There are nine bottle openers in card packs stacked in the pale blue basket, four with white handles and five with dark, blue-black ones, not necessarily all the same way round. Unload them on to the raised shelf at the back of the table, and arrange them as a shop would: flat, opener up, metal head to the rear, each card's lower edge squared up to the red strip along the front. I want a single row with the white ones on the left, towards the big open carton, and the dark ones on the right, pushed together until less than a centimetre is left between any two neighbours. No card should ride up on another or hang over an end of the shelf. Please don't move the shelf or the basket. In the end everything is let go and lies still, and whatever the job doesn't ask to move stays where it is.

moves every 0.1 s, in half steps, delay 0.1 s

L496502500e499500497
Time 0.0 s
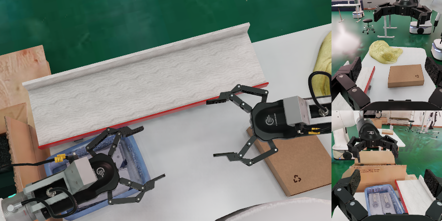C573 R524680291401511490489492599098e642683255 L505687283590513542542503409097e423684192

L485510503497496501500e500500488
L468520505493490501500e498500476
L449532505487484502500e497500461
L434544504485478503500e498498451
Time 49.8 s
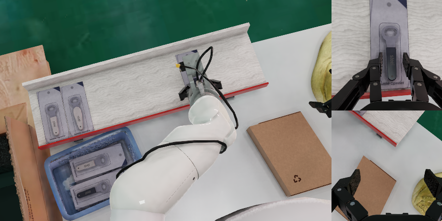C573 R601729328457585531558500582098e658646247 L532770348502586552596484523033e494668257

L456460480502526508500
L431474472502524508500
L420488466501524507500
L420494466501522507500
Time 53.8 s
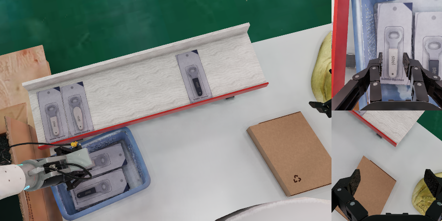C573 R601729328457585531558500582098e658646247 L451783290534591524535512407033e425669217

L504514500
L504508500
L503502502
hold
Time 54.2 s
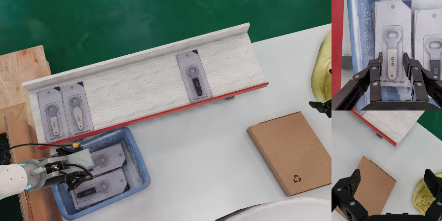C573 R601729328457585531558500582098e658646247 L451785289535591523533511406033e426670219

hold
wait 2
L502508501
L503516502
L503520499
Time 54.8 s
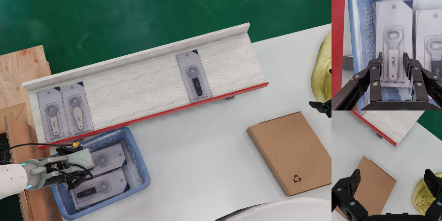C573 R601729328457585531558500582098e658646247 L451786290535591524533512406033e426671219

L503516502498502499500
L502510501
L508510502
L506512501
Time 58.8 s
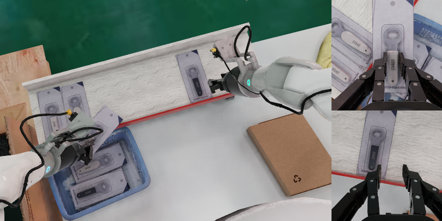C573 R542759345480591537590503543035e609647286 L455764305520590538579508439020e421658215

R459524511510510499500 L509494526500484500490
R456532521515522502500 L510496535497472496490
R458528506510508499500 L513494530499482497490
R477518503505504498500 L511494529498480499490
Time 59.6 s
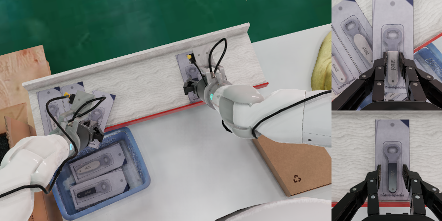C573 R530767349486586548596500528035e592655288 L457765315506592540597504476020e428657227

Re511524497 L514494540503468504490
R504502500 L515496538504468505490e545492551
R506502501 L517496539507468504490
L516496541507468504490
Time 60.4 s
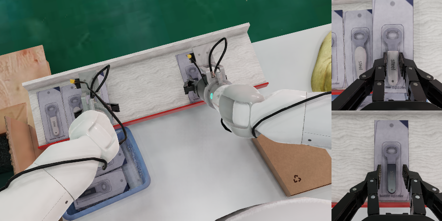C573 R530767349486586548596500528035e592658288 L459766329484590541597506523020e446658245

L506518506500490500490
L506510506
L502510501
L501512498
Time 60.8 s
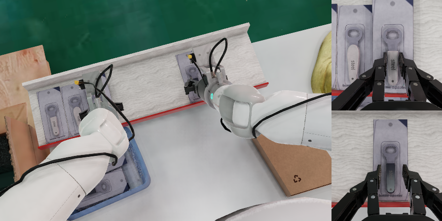C573 R531767349487587548596500527035e593660287 L460769330483590540596506528020e450661247

L503514499
L503514499
Re504516497 L502510501
Re504514497 L502504501
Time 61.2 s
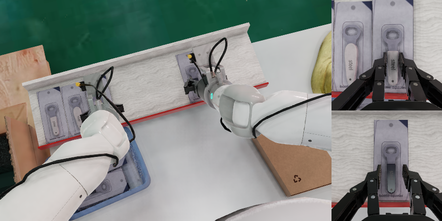C573 R531767349486587548596500528035e593661287 L461772329482590540596506528020e450662247

hold
hold
hold
hold
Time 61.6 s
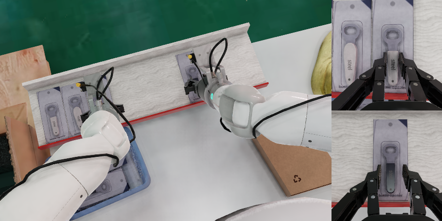C573 R531767349487587548596500527035e593662287 L461772329483590540596506528020e450663247

hold
hold
hold
R500512500 L500500500500500500507
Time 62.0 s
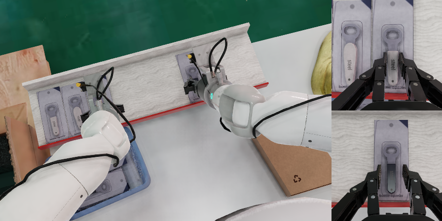C573 R531767349486587548596500528035e593663287 L461773329482590540596506528020e450663247

R499520502
R497522501 L500502500
R496518500 L497502501497500501500
R496512500
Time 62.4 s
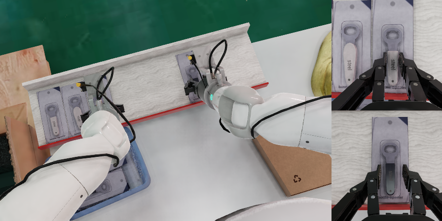C573 R531771350487587548596500527035e593665287 L461773329482590540596506528020e450663247

R496512500 L503500499498500499509
R496512500e500520496
R497516498e501524494
R498512499
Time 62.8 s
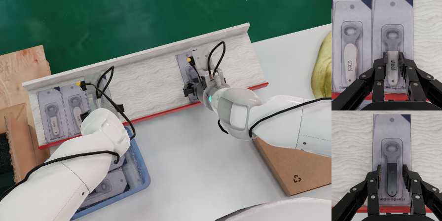C573 R530773349486587548596500528035e592667286 L460773329482590539596507528020e451663248

R499504502500500500465 L500500500500500500514
R497500501502500501465
R497500501502500501476 L500500500500500500510
R498500499500500500481
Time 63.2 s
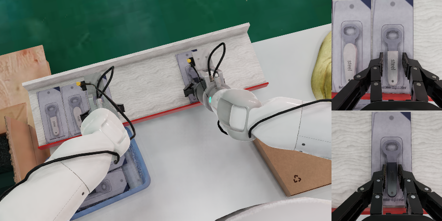C573 R530774350486586549596500527020e593669286 L461773329482590539596507528032e451663248

R500500500500500500481
R500500500500500500481
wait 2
R503482504 L500480496500506500500
R507466508 L499460493500512500500
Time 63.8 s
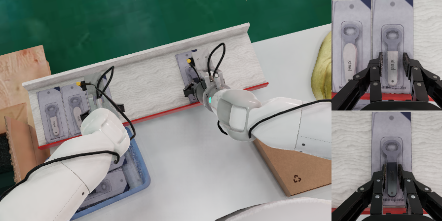C573 R531774349486586549596500528020e593668286 L461772329483590539596507527033e450662247

R533462519 L492452486501520498500
R556470523 L487458479501526498500
R552484518 L484474479501516498500
R547490518 L484484479499514497500
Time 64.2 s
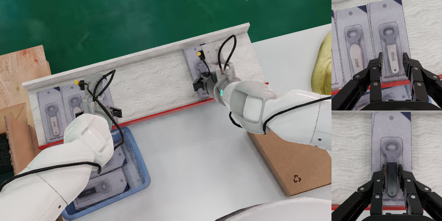C573 R538768353487586549596499528020e599664286 L461765326489591541599506511033e442657242

R552494518500498500490 L491490474496524495500
R567496524 L485490473497522494500
R566498521 L482490474498520495500
R569500520 L486492472498524495500
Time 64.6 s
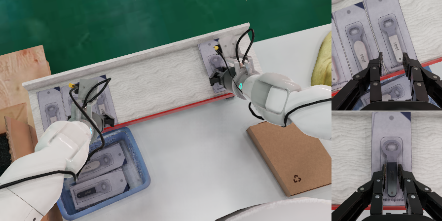C573 R549767356487586549596498529020e608663285 L459763321498592540600504494033e434655235

R566500521 L488492473498522495500
R561508518500502500490 L482490467501524494500
R556516515 L482490462503530495500
R536514509 L483496472502516497500
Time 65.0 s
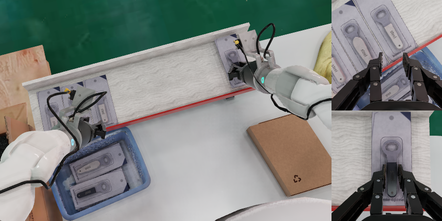C573 R562768360487586549596498529020e617662282 L458761315510591539596502472033e428654227

R519516504 L486498472502516497500
R502516501 L493494468504526497500
R504518500 L486498467502518497500
R503508502 L485500473499514497500
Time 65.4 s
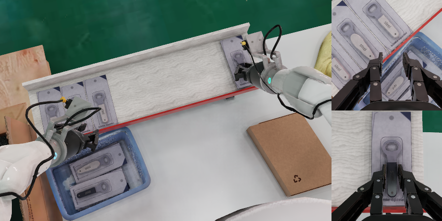C573 R565772360487587548596498528020e619664281 L456759309517590539590502456033e423654219

L490500476498514499500
L493498480498512499500
L495500481499510497500
L495502488499506497500
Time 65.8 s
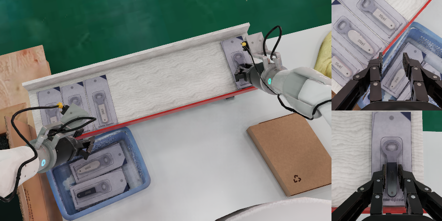C573 R566773360487587548596498528020e619664281 L454758305522590537584501446033e421655216

L494502485498506499500
L497500485498510499500
L496500486499508497500
L496502491
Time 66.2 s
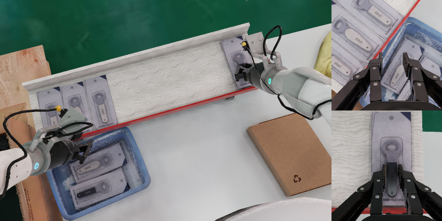C573 R566773360487587549596498528020e619664281 L454758303525590535581501441033e421655215

L498504495
L499502497
hold
hold
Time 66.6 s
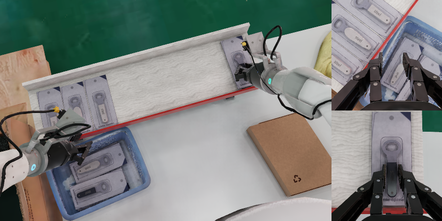C573 R566773360487586549596498528020e620664281 L453758302526590535580500440033e420655214

hold
R502502497500500500505
R504504493
R504506493
R501508494
R500506496500500500508
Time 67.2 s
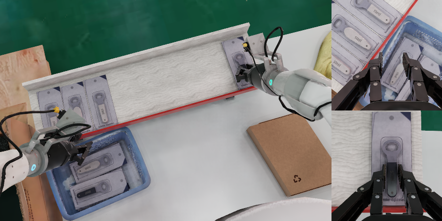C573 R567773360488586549596498528020e620665280 L453758302526590535580500440033e420655214

R500504496
R499502497500500500514
hold
R499504497500500500511
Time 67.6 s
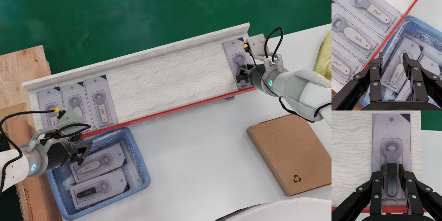C573 R567773360488586549596498528026e620665280 L453758302526590535580500440033e420655214

R497504496
R499502497
hold
hold
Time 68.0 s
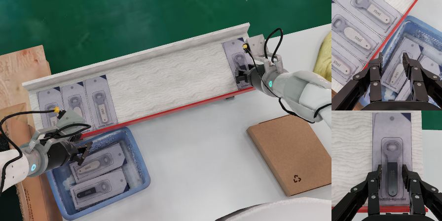C573 R567774360487586549596498528033e621665280 L453758302526590535580500440033e420655214

hold
R501482494497498501500 L499504486500508500500
R504464489496496500500 L500506472500514500500
R510448478489494499500 L498512455497518501500
R513444464484492500500 L498512446498522499500
R510458474487496502500 L498508460498514499500
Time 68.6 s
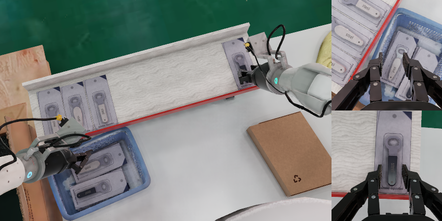C573 R567767355486589543594499533033e622660280 L454759296530590531572500431033e419656212

R512472479490498501500 L495510451498516499500
R510476474489496499500 L499512437500528500500
R508478486493498501500 L496512450498518499500
R502490497 L495514451498518499500
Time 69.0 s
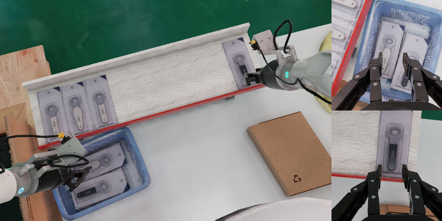C573 R569761350485592536593501536033e624654280 L454762285534590526560500420033e418657207

L500516443500528500500
L498514451498518499500
L499530465498514499500
L498548467500518500500
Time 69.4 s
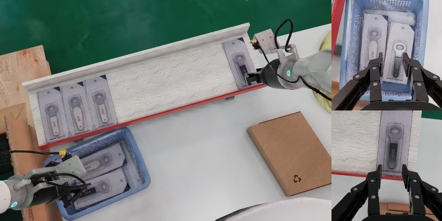C573 R569760350484592535593502537033e625653280 L453765276538590520547500412033e418659205

L500554463497516501500
L504548481498510499500
L505544496501506498500
L504540497500504500500
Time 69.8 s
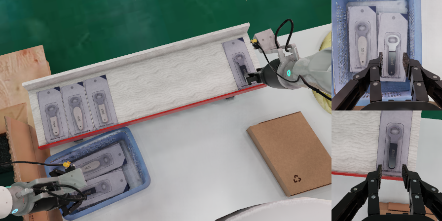C573 R569760350484592535593502536033e625653280 L453774271540590516538500407033e419663206

L504532497
L502522501500504500500
L502520501
L503516502
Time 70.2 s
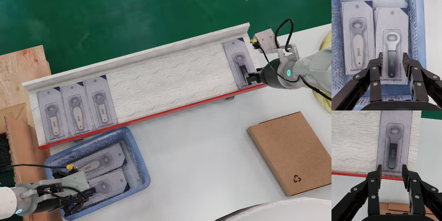C573 R569760350484592535593502536033e625653280 L453780270540590515535500406033e420666208

L504516500
L501514503
L502516501500502500500
L501514503
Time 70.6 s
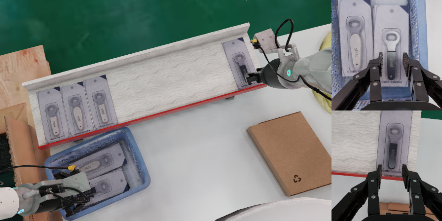C573 R569760350484592535593502536033e625653280 L453783270540590515535500406033e421668209

L503506502
hold
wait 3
L501510503
L499518502
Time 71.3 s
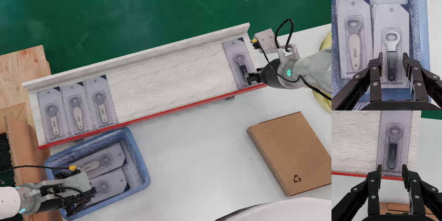C573 R569760350484592535593502536033e625653280 L453785270541590515534500406033e421669210

L500522500
L502518501
L502512501
L502512501
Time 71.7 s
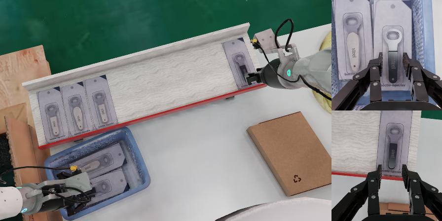C573 R569760350484592535593502536033e625653280 L453788271540590514534500406033e423671211

L500514500
L500516500
L500510500
L502504501500500500467
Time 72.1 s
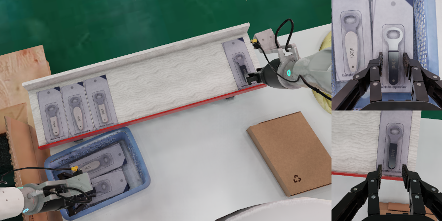C573 R569760350484592535593502536033e625653280 L453790271540590514534500406033e423672211

L502502501500500500467
L500502500500500500478
L499502497500500500481
L499502497500500500481
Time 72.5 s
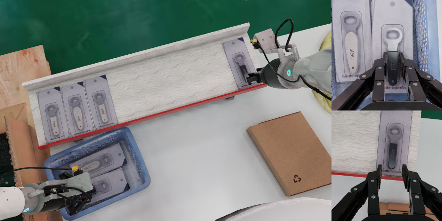C573 R569760350484592535593502536033e625653280 L454791271541590515534500406020e423673212

L498502499500500500481
hold
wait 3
L499480497
L499458497
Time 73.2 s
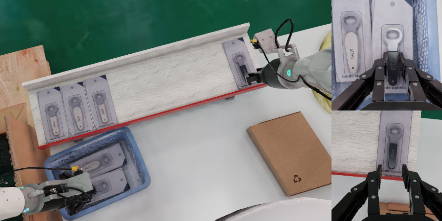C573 R569760350484592535593502536033e625653280 L454790271541590515534500406020e423672211

L496428503
L494410506
L505396519502494501490
L516392529503488499490
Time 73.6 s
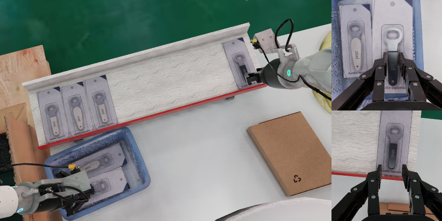C573 R569760350484592535593502536033e625653280 L455777270541590514536498407020e420666208

L532426545504482497490
L538462554501476498490
L542482551501478498490
L548486553502480497490
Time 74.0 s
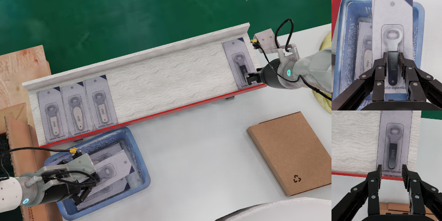C573 R569760350484592535593502536033e625653280 L461765278540590520550497413020e418660207

L550492554500476496490
L547494552502480497490
L548494553502482497490
L550494554498478495490
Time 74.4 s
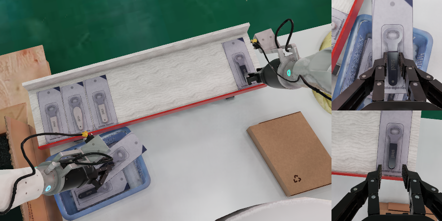C573 R569760350484592535593502536033e625653280 L470764288538589526564495424020e420660211

L555492554498480495490
L555492557498480495490
L555492557496480495490
L555492557496480495490
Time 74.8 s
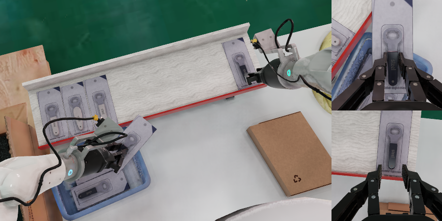C573 R569760350484592535593502536033e625653280 L480764298537588530577489437020e423661218

L557492557497480496490
L555492557499478497490
L555492554499480497490
L556492555498480499490
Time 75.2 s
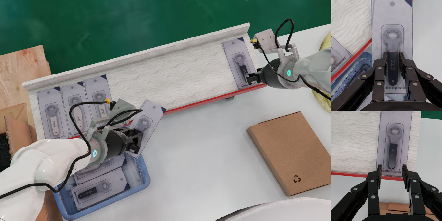C573 R569760350484592535593502536033e625653280 L490764309534588533587485452020e430660229

L555492557500478500490
L554490551502482501490
L553492548502480501490
L555492554502476501490
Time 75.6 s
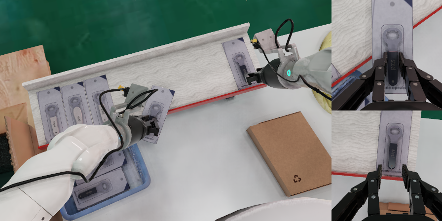C573 R569760350484592535593502536033e625653280 L499763319528588538594483470020e438660238

L550492546503482502490
L550492546506482501490
L548496550509476500490
L546496540509482500490
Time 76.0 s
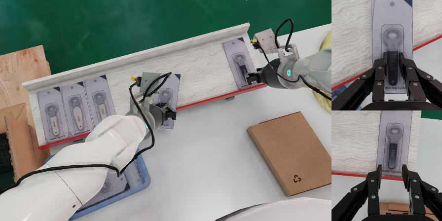C573 R569760350484592535593502536033e625653280 L507763329521587545598483488020e449660247

L551498536503484499490e564500534
L551498545499478497490e580496538
L555492549499480497490
L561492546499480497490
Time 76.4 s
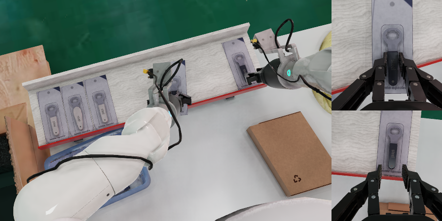C573 R569760350484592535593502536033e625653280 L515763338514586549598482504020e462661253

L559496547500476496490
L561496542500482496490
L545498523499490497490
L536508513499492497490
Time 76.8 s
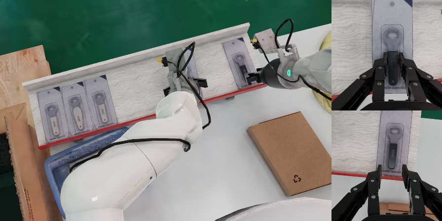C573 R569760350484592535593502536033e625653280 L524762347509586550596479518020e479661258

L527518513499490497490
L525520512499492497490
L526514510500494500490
L523510508
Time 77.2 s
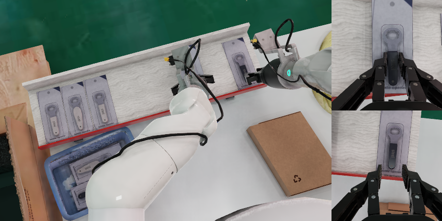C573 R569760350484592535593502536033e625653280 L528766350506586550594479525020e488663258

L519504504
L509506500501500498490
L503510499
L501514498
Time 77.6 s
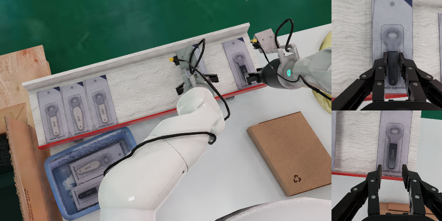C573 R569760350484592535593502536033e625653280 L530767351506586551594478526020e492665258

L500514500
L499510502
L502504501
hold
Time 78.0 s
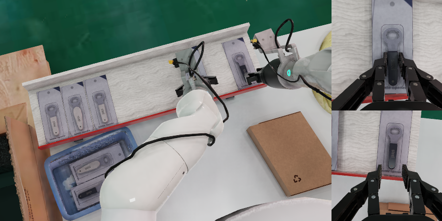C573 R569760350484592535593502536033e625653280 L530770351506586551594478526020e493666258

hold
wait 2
L502498501500498500507
L504496497501498503500
L505500496
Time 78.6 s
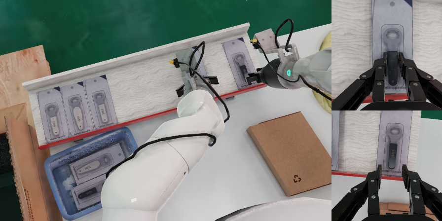C573 R569760350484592535593502536033e625653280 L531770350505586551594478527020e493666258

L505502496
L501504498
L501506498
L501506498500500500509
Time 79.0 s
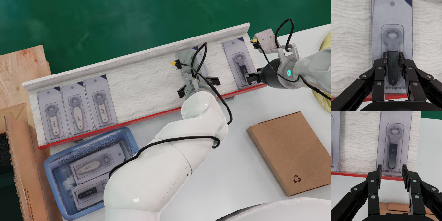C573 R569760350484592535593502536033e625653280 L531770350504586551594479527020e494667258

hold
L501502498499500502514
hold
L502502497500500500511e501512498
